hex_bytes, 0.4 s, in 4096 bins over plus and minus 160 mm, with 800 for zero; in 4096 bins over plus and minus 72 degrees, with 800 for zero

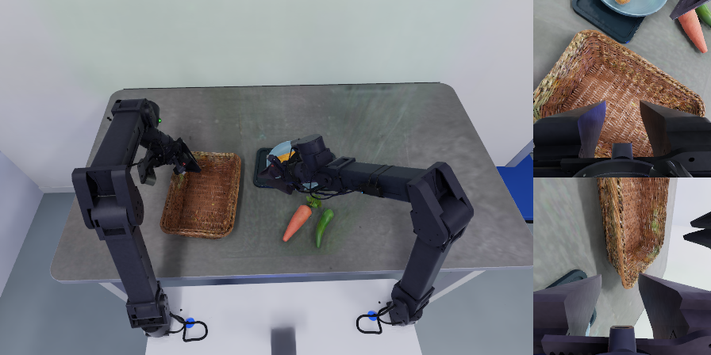R -5 754 514, -79 56 26, -55 -83 10, 38. L -200 726 538, 55 83 5, 42 -23 -88, 36. Camera 877, 0 83 56, 100 0 0

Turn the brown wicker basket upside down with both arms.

8DF7A9A2D7AB81B7CF91842F5D07546A998E3BB99B
